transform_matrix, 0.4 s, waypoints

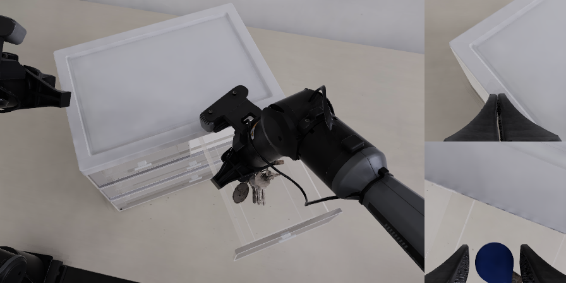R 253 -50 171, 17 23 -96, 81 -59 0, 42. L 266 263 282, 64 -7 -77, -10 -99 1, 0. Camera 12 -49 708, 44 9 -89, 21 -98 0
right matrix: 0.561 0.810 0.169 0.253 0.776 -0.586 0.233 -0.050 0.287 0.001 -0.958 0.171; gripper: 0.042
left matrix: 0.764 -0.101 0.637 0.266 -0.070 -0.995 -0.074 0.263 0.641 0.012 -0.767 0.282; gripper: 0.000

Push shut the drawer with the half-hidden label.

right matrix: 0.577 0.767 0.280 0.221 0.702 -0.641 0.310 -0.072 0.417 0.018 -0.909 0.226
left matrix: 0.765 -0.101 0.637 0.266 -0.070 -0.995 -0.074 0.263 0.641 0.012 -0.768 0.282
